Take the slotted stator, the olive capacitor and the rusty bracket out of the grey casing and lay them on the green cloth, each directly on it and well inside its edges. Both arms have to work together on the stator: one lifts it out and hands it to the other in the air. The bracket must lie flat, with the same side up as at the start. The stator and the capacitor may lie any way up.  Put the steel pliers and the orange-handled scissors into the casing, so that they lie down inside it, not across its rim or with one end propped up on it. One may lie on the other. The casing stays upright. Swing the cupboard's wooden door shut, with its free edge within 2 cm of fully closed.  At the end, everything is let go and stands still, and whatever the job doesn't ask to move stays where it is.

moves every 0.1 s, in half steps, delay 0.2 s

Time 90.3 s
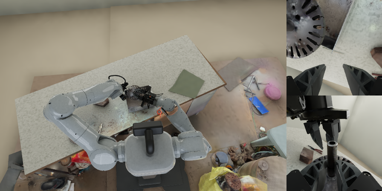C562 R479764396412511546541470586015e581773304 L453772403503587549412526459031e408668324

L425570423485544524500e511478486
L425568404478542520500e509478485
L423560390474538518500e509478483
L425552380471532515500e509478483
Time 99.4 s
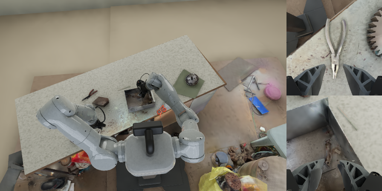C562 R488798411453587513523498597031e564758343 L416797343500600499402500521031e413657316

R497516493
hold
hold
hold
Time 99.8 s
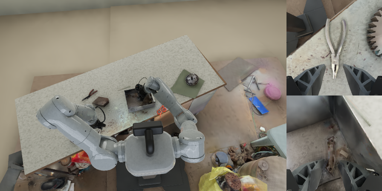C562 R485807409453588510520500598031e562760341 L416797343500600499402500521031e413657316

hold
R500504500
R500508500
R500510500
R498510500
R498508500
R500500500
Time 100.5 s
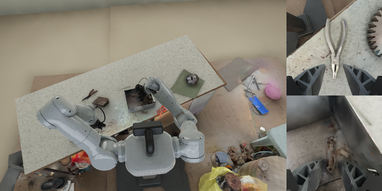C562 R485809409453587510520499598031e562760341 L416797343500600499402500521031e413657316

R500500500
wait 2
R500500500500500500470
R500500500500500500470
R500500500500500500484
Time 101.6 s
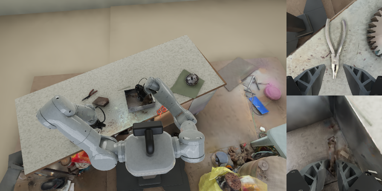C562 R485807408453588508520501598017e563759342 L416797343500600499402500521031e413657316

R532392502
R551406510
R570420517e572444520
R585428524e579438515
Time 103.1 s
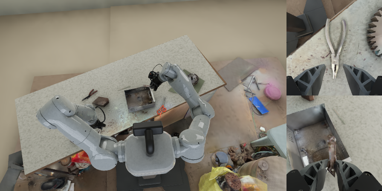C562 R516779418452586514527500596017e587744345 L416797343500600499402500521031e413657316

R716596531494546497490e553510445
R760600525503552496490e559506436
R702576508497540493490e544500451
R609538492498522498490e521498474
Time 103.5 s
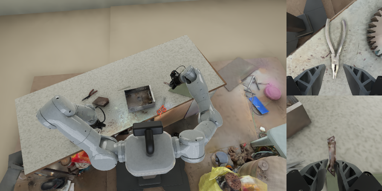C562 R557797428458586527554501584017e596746336 L416797343500600499402500521031e413657316

R545514498502508500490e509500487
R531510496498506498490
hold
hold
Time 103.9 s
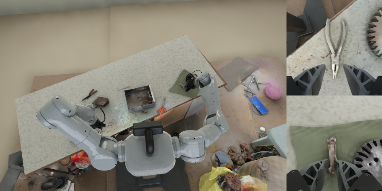C562 R579805428464587532566500575017e601746330 L416797343500600499402500521031e413657316

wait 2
R500510500
R500522500
R500518500500500500514
R500510498500500500505
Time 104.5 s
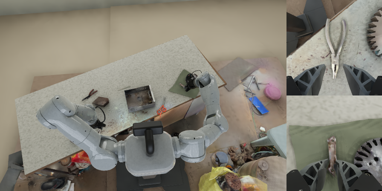C562 R579806428464588532567500574017e601746330 L416797343500600499402500521031e413657316

hold
hold
hold
hold
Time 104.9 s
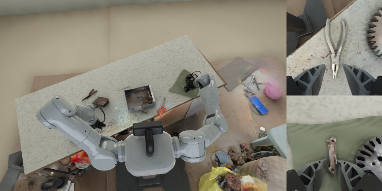C562 R579808428464588532567500574022e601747330 L416797343500600499402500521031e413657316

hold
R503456493500498498500
R505414485499494496500
R494394489496486487500
R479396492496480479500
R467394494496476477500
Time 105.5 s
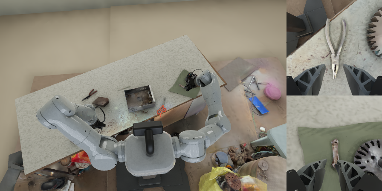C562 R579795425466590528563499577022e604741330 L416797343500600499402500521031e413657316

R467394492494476477500
R467394494494476477500e504416542
R467392494496476477500e507386538
R486432497499488484500
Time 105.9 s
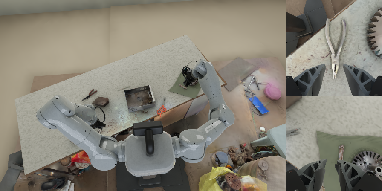C562 R571775422476596518548496588022e606730336 L416797343500600499402500521031e413657316

R505472505501498492500
R506498501
hold
hold
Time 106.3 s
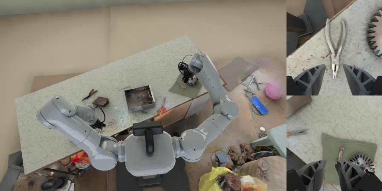C562 R569767422482597516543493590022e606719340 L416797343500600499402500521031e413657316

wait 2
R492502499500498500500e498500502
R468510498498492502500e490500510
R430520495493486503500e477500524
R398528489491478502500e462498538
R373532482487472502500e451494546
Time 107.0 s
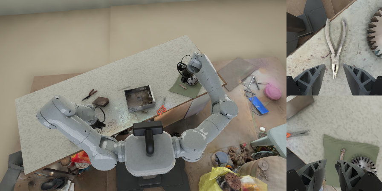C562 R563769422480597513538495592022e603719343 L416797343500600499402500521031e413657316

R359536473486468499500e437488553
R348538463486466497500e426482555
R351540449485464493500e419474554
R361540441486462487500e407468552
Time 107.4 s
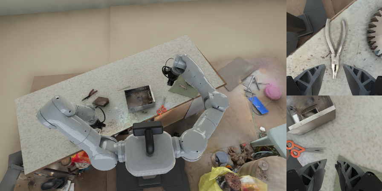C562 R539775417478598501521504598022e593717351 L416797343500600499402500521031e413657316

R375540438489464482500e400460546
R396538435492466478500e395454537
R422536440495468473500e391450528
R446534451498472469500e389448518
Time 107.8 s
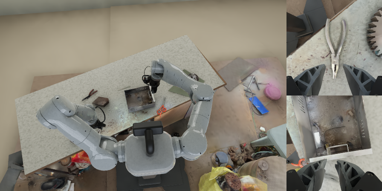C562 R508785402490598485494514599022e572709361 L416797343500600499402500521031e413657316

R466530465504476466500e391448508
R485522481509480465500e397450497
R499512494513484466500e404452490
R509506508516488468500e414456484
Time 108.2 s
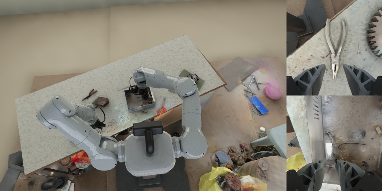C562 R500791393515598485480517596022e551700364 L416797343500600499402500521031e413657316

R515498517516490470500e423462479
R518492524517494475500e433468477
R516488525516496481500e449474480
R514488521513496486500e465482483
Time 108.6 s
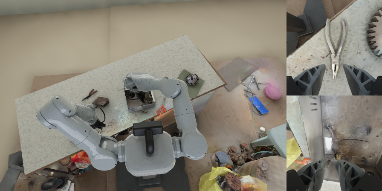C562 R502792395535594497477512597022e536692361 L416797343500600499402500521031e413657316

R508492514508498491500e480490490
R503496505e491496496
hold
hold
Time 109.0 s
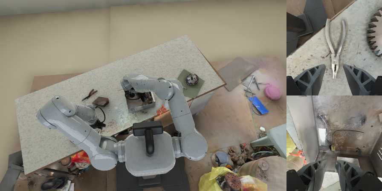C562 R504790398541591503476508597022e530690358 L416797343500600499402500521031e413657316

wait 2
R506532501e499518504
R520592504500496500500e498554512
R527612497498494500500e498564512
R519568487e499538506
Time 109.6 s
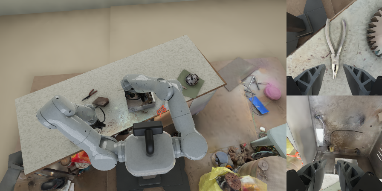C562 R504794399541591504475506597022e530691358 L416797343500600499402500521031e413657316

R505518493
hold
hold
hold
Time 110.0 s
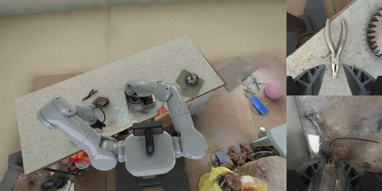C562 R507805398541591504474508596022e529699360 L416797343500600499402500521031e413657316

R500512498
R502522498
R504518499498500500479
R502508500500500500479
R500502500500500500491
R500502498500500500491
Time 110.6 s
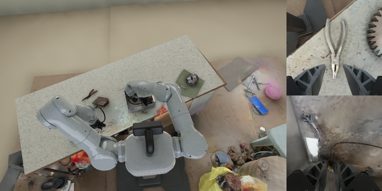C562 R508808399541591504474508596011e529700360 L416797343500600499402500521031e413657316

R500502498500500500491
R492460499
R482418497
R478392506
R480390506502498500491
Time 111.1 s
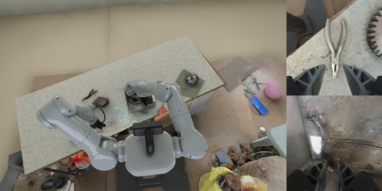C562 R506801398542591503474509596011e530695359 L416797343500600499402500521031e413657316

R517404516502484500491
R552418524502472500491
R544452516502484500491
R515480507
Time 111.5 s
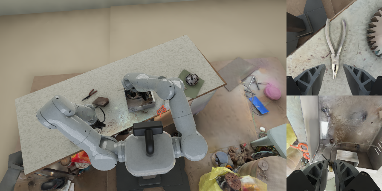C562 R508784399541591506466509594011e531683356 L416797343500600499402500521031e413657316

hold
hold
hold
R517500519502498500491e510500502
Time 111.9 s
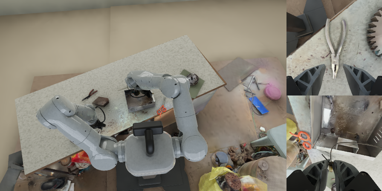C562 R511780401541591509462508592011e537678356 L416797343500600499402500521031e413657316

R563508565508490500491e537504511
R631518614517482497491e572508518
R691532630515476495491e604514520
R729550611507472493491e621522515
R745570569499472494491e629530504
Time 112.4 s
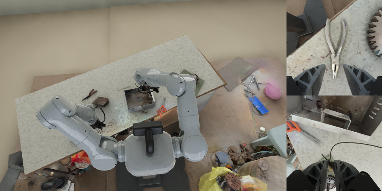C562 R533783422539589524448499586011e549679358 L416797343500600499402500521031e413657316

R737584515491474496491e627534494
R708590468482478499491e613532485
R661580445480484500491e587528482
R596554453485492501491e553518488
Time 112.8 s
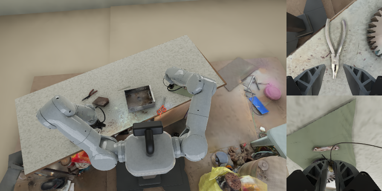C562 R574795431536589530432503573011e570683358 L416797343500600499402500521031e413657316

R539524477494498501491e522508494
R507506493
hold
hold
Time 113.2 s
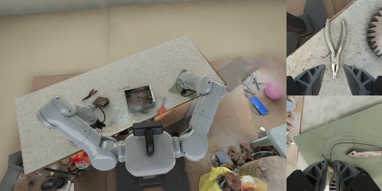C562 R591804424534591524428508569010e580687356 L416797343500600499402500521031e413657316

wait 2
R500512500
R500522500
R500518500500500500514
R498506502500498500508
R497500504500498500505
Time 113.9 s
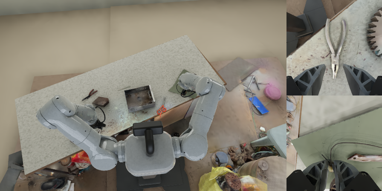C562 R591807423534591524428508569011e580688357 L416797343500600499402500521031e413657316

hold
hold
hold
R489464494500498502508
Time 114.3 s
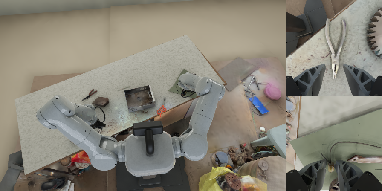C562 R591807424533591524428508568019e580687356 L416797343500600499402500521031e413657316

R478428488498496502508
R461418480495490505505
R444432471490482510500
R465462481493488507500
R491484496
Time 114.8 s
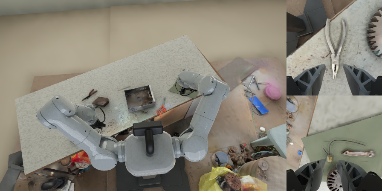C562 R584796420529593522423509564026e581680353 L416797343500600499402500521031e413657316

R500498498
hold
hold
hold
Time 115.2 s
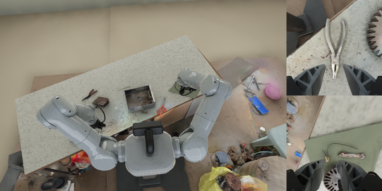C562 R581793418527594522421508561026e582676351 L416797343500600499402500521031e413658316

L500512500
L500524500
L498530498
L498530498500502500500
L498532500
L498532500
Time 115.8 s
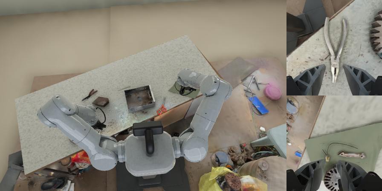C562 R581793418527594522421508561026e582676351 L416802342500600500402500522031e411661319

L498530500
L498530498500502500500
L498520500
L500508500500500500468
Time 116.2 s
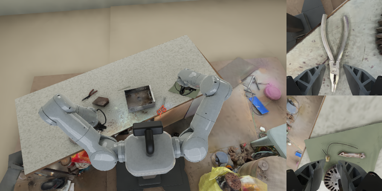C562 R581793418527594522421508561026e582676351 L415808342500600500402500522031e409665322

L500502502500500500468
L500502498500500500481
L500502498500500500482
L500502500500500500482
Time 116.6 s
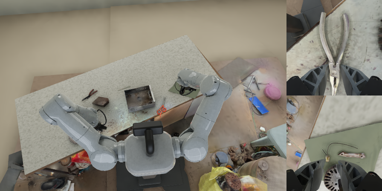C562 R581793418527594522421508561026e582676351 L415809342500600500403500523019e409665322

L499458496
L497414493
L512396510502508500490
L526398525504516501490
L545408539504526501490
L556416549502534500490
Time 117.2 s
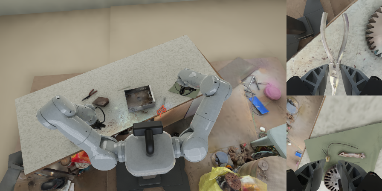C562 R581793418527594522421508561026e582676351 L418791343500600499404500528019e416654313

L538452534502522498490
L511484518504506501490
hold
hold
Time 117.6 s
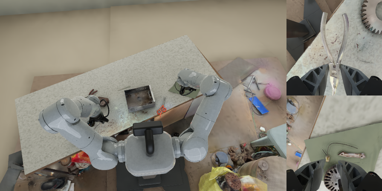C562 R581793418527594522421508561026e582676351 L425781349500600499409500541019e423647308

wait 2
L500498510502504500490e503500505
L502496535504516503490e511502518
L505492570503530505490e521506539
L519490603505544507490e534512559
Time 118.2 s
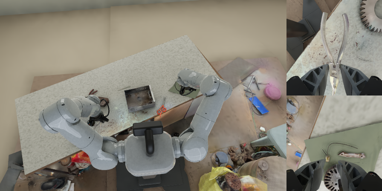C562 R581793418527594522421508561026e582676351 L425780350499600501410499544019e424647309

L542490624504558509490e543518571
L573496632503566507490e550528581
L605502632501572504490e555538586
L634510619498574502490e559548587
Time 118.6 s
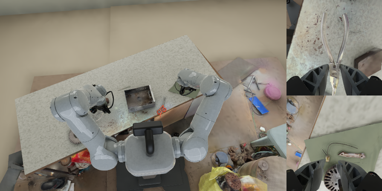C562 R581793418527594522421508561026e582676351 L431778371495600504431494572019e431650320

L660518602494574499490e562556583
L670522579494568497490e561562575
L670522557495560495490e557564564
L656520536493552495490e549562552
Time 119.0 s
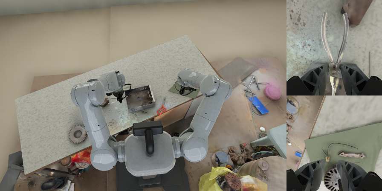C562 R581793418527594522421508561026e582676351 L458780393495600504478495597019e443659337

L634516521493542495490e543556541
L602512511497528495490e532542526
L562506506499516496490e519526516
L524502503e507510505
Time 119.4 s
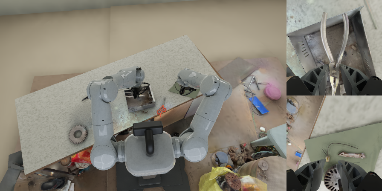C562 R581793418527594522421508561026e582676351 L489784400499600501515500599019e453670346

L504500503
hold
hold
hold
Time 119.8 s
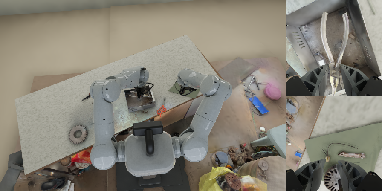C562 R581793418527594522421508561026e582676351 L492784400500600500517500598019e455673348

L498512500
L498524500
L496530499
L496530499
L496530499
L498530500
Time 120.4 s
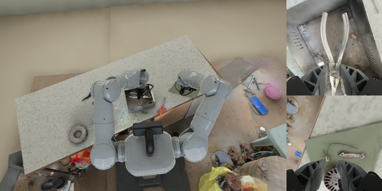C562 R581793418527594522421508561026e582676351 L492789400500600500517500598019e455675349

L498530500
L498530500
L498530500
L498530500
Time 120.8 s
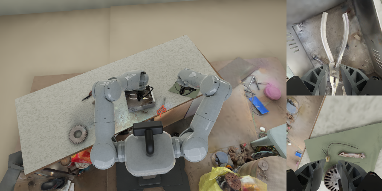C562 R581793418527594522421508561026e582676351 L491795399500600500517500598019e455679351

L498530502
L498530502
L498530502
L500530500
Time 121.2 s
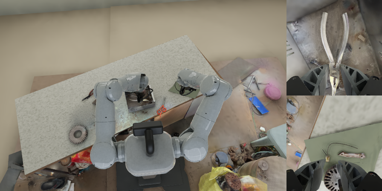C562 R581793418527594522421508561026e582676351 L491801399500600500517500598019e455682352

L500530502
L498530502
L498520502
L498508500500500500514
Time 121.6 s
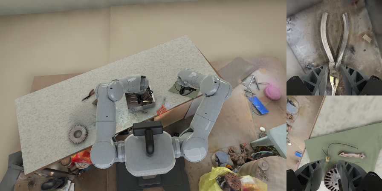C562 R581793418527594522421508561026e582676351 L491806399500600500517500598019e456686354

L500500502500500500514
L500500502500500500511
hold
hold
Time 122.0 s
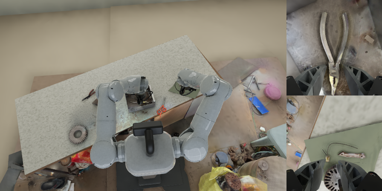C562 R581793418527594522421508561026e582676351 L491808400500600500517500598031e456687354

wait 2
L498458500
L500414500
L499386506
L496388501
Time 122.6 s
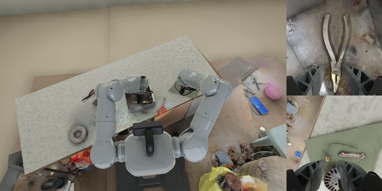C562 R581793418527594522421508561026e582676351 L491803399500600499518501598031e456684353

L467402490502500500519
L443416477502500500519
L427428468502500500510
L421434465
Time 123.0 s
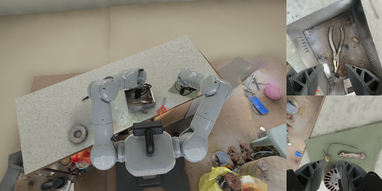C562 R581793418527594522421508561026e582676351 L487783397500600499518501598043e451670346

L419436464
L419436464
L419436464
L419436464
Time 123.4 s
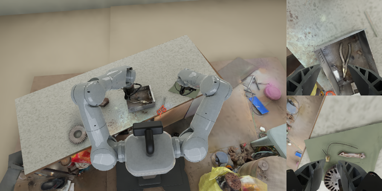C562 R581793418527594522421508561026e582676351 L469768389500600500518500598049e438657333

L419436464
L419436464
L419436464
L419436464
